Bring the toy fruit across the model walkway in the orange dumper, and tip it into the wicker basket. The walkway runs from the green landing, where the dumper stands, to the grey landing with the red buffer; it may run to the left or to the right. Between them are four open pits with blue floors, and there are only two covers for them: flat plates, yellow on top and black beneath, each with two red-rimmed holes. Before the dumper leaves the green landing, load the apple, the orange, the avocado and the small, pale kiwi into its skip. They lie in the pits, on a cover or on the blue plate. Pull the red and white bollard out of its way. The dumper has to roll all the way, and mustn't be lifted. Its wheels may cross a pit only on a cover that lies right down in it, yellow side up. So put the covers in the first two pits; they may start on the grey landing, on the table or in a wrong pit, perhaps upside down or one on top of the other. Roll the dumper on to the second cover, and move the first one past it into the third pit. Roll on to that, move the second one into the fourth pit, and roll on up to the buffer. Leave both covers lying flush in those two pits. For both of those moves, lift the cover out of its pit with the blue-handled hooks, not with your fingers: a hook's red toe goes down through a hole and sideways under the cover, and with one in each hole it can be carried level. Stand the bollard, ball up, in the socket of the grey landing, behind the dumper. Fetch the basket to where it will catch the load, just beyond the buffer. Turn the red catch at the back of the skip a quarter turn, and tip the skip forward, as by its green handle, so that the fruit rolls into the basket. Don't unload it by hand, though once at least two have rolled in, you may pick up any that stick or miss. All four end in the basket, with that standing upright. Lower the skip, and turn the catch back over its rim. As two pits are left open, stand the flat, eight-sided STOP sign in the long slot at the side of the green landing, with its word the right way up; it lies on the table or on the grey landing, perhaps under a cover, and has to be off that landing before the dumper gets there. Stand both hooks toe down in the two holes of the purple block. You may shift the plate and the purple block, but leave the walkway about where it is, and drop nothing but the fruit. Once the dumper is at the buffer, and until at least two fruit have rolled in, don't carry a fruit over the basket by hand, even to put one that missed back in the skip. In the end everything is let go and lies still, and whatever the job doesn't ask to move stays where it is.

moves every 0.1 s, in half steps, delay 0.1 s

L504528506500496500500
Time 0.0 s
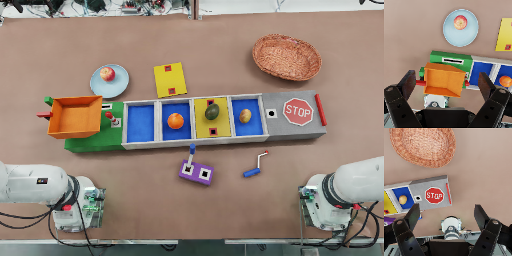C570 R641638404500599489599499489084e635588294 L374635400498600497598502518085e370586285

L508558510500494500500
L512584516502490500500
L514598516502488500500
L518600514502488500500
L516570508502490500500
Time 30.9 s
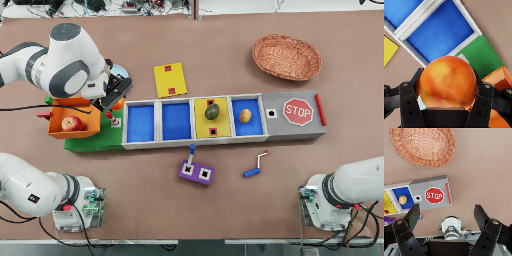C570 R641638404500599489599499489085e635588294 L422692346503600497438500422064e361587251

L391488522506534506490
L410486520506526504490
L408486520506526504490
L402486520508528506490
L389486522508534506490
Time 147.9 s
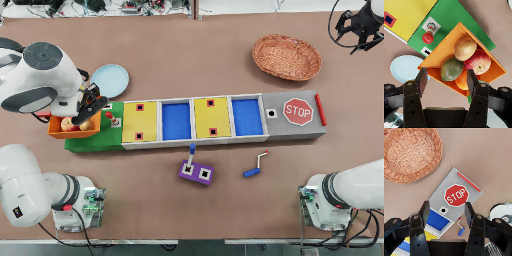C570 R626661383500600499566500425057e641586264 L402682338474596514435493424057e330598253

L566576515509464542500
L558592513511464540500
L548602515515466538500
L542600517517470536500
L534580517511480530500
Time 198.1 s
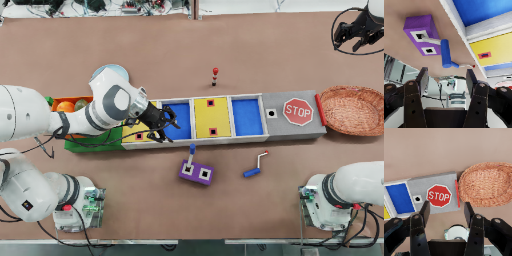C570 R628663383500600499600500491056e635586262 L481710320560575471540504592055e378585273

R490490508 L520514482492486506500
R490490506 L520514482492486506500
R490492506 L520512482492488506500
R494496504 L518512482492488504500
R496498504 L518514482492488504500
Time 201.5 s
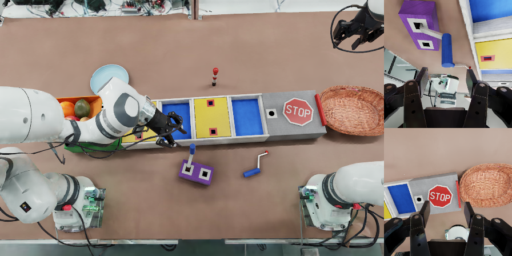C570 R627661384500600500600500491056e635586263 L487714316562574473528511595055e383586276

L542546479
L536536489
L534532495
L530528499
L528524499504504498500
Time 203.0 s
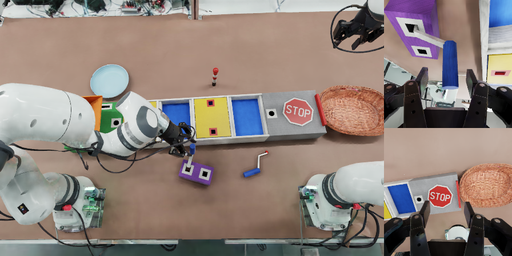C570 R627661384500600500600500491056e635586263 L496726311560575473526513596055e395590284

L508498502504506496500
L508498502506506496500
L508498502506506496500
L508498502504504498500
L508498502504504498500
L508498502504504498500
L508498502504504498500
L508498502504504498500
L508498502504504498500
L506498502504504498500
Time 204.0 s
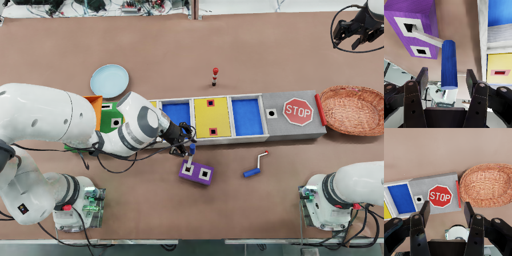C570 R627661384500600500600500491056e635586263 L497725311560576474526512596055e395590284

hold
hold
L500502500500502498460
L500502500500502498460
L500502500500502498460
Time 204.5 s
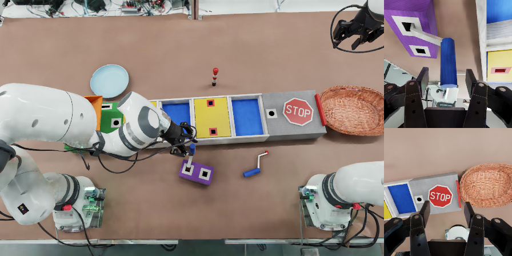C570 R626661384500600500600500491056e635586263 L498725311560576474528511595037e395590284

L500500502500502498463
L500500502500500498478
L500500502500500498478
L500500502500500498478
hold
hold
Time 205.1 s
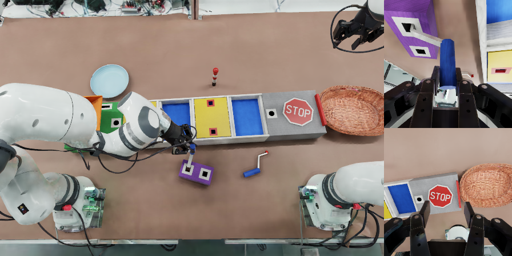C570 R626661384500600500600500491056e635586263 L498726311560576474528510595022e395590284

hold
hold
hold
hold
hold
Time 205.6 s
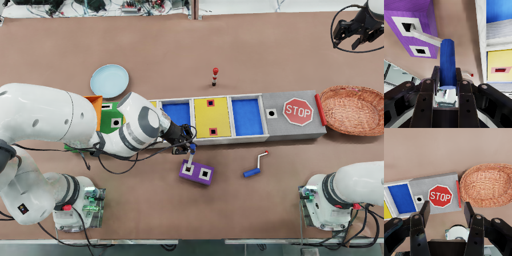C570 R626661384500600500600500491056e634586263 L498725311561575474528510595022e395590284

hold
R474500485502506496490 L498494496504500498490
R451500471502510492490 L496488492508500498490
R427502456504514488491 L496484490510500498490
R415502448506516484500 L492482488512498498490
R417502444506518482500 L490478486514498498490
R451502459506512484500 L488480488512498498490
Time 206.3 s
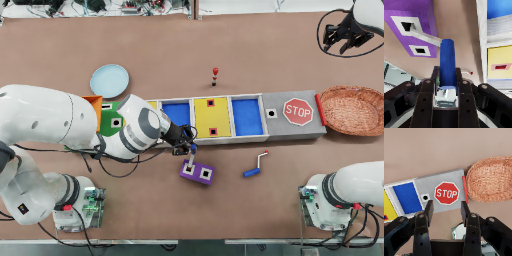C570 R612661377504600500599496484045e633586259 L499725310562575477528506596022e395590283

R461502459506512484500 L486474488510500500490
R463502457508514482500 L484470488510500500490
R453502451508518480500 L482464488510498500490
R467502463508512482500 L482464488508498500490
R465500457508512482500 L482454488506498500490
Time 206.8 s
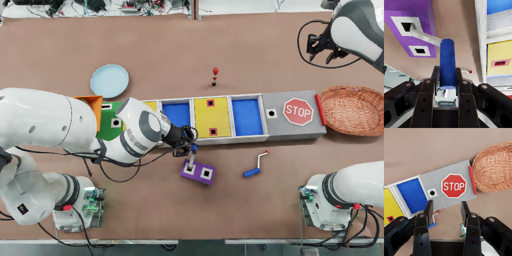C570 R600661368510599502596491475045e632588252 L499724310562576480528502596022e395590282

R467500453510514482500 L484446488
R459500445510516480500 L484440490
R473500459510512482500 L482446488
R473498453510512482500 L482444488
R473498449512514482500 L482444486
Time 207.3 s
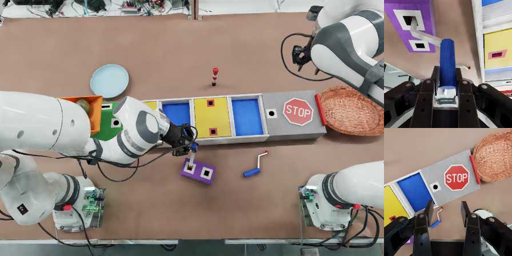C570 R591661359517599504593485467045e631589246 L499719310563575482528500596022e391588279

R465498439512516480500 L482440484
R475498453512512484500 L482448484
R477498449512512484500 L482440482
R477498445512514484500 L480432480
R472498433512516482500 L480422480
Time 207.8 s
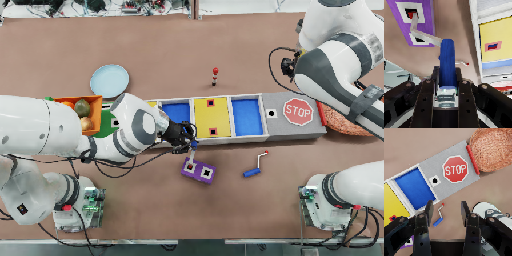C570 R583661347525597506589480459045e631591241 L499713311563576483528499596022e387587276

R479498450512512486500 L478432480
R477498445512512486500e493518460 L464432491
R477496439512512488500 L450432505498496502490
R472498429512514488500 L438428517496494502490
R477496445510512492500 L444440513496494502490
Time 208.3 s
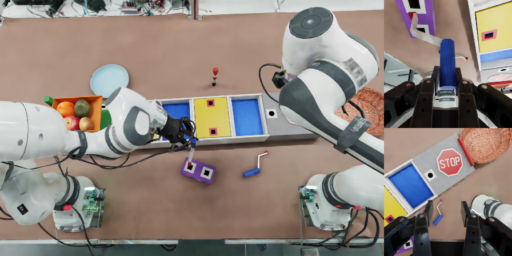C570 R577662335534594509583475451045e630594235 L498704313563576483527498596022e381586271

R473496443512512492500 L434442520496492502490
R469494437512514492500 L425446526496490502490
R464496425512516490500 L415446536496488502490
R469492443510512492500 L429454524496490502490
R465494443510512492500 L425452524496490502490
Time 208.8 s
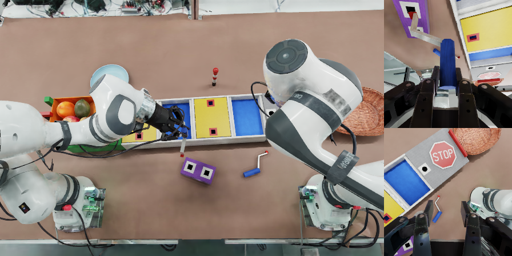C570 R572663322541591511577473443045e629597230 L488697322564575486523498597022e373585266

R463498439512514490500 L423450526496490504490
R458504429512516490500 L417446534496490504490
R465502447510512492500 L431454522496492502490
R465512449512512492500 L429454522496490502490
R465520449514514490500 L425454522496490502490
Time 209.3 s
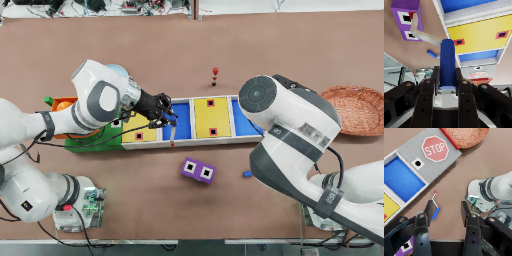C570 R567665310547587513571471436045e628599227 L479691331565575489519498598022e367585261

R461532441514518488500 L417450530496488504490
R467522457512514490500 L432456518496490504490
R467534467512514490500 L430454520496490502490
R469544473512516492500 L429454522496490502490
R465558469514518490500 L419452530496488504490e467514443
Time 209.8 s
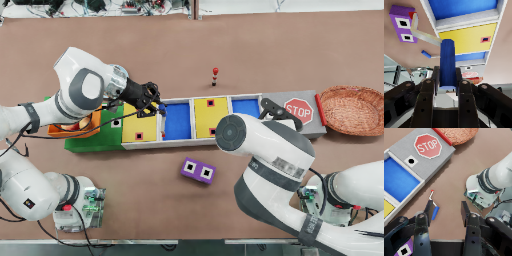C570 R563673299555582517563473427045e624601225 L469686339565575492515498599022e363586257

R471544477510514492500 L434460519496490504490e471512449
R470554483510512492500 L434456520496490502490
R468562489510512494500 L435452525496490502490
R466576489512514494500 L427448534496488502490
R468560495508510498500 L441454523496490504490
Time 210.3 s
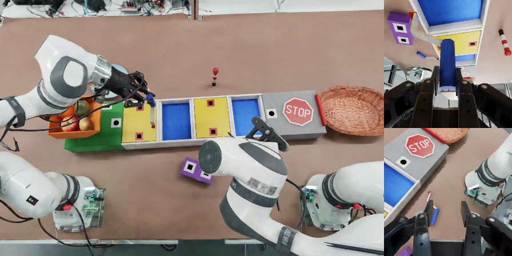C570 R561685294563576519554476419045e617604223 L458681348566575495511498599022e361587254

R470566497508510498500 L439454525496490504490
R472570499508510498500 L437452527494488504490
R472584497510512496500 L429448534494488502490
R474566499506508498500 L441456523494490502490
R474570499508508498500 L439454525494490502490
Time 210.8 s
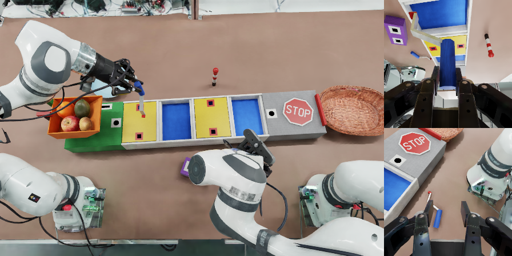C570 R560699293568570520547479414045e609607223 L448675357566575498506498600022e360587253

R472572499510508498500 L437454527496490504490
R470582497512510496500 L431450534496488504490
R470562499510506498500 L443458523494490504490
R470564503512506496500 L441458525494490504490
R466568505516506496500 L439460527494490504490
